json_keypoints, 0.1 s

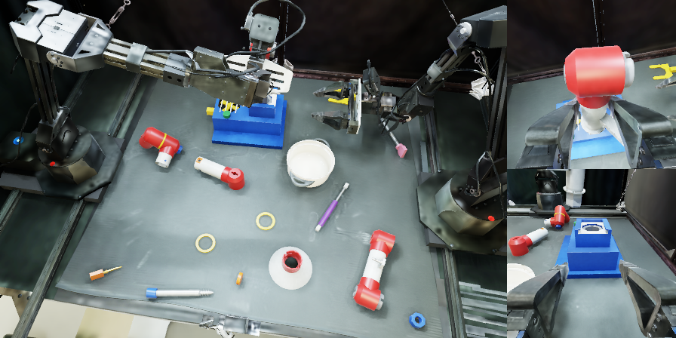R 221 -114 97, 0 100 -3, 100 0 3, 63. L 189 35 228, 87 4 -50, -3 -99 -14, 33. Camera -426 -59 777, 53 9 -84, 15 -99 -2
{"right": {"points": [220.6, -234.4, 100.7, 179.7, -114.4, 96.1, 262.3, -114.6, 98.5]}, "left": {"points": [85.4, 30.2, 287.8, 188.3, 8.8, 224.1, 190.1, 61.6, 231.5]}}

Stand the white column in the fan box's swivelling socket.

{"right": {"points": [220.7, -234.5, 100.5, 179.8, -114.5, 96.0, 262.3, -114.7, 98.3]}, "left": {"points": [106.0, 19.3, 256.6, 217.2, 12.4, 211.1, 216.8, 32.4, 211.3]}}
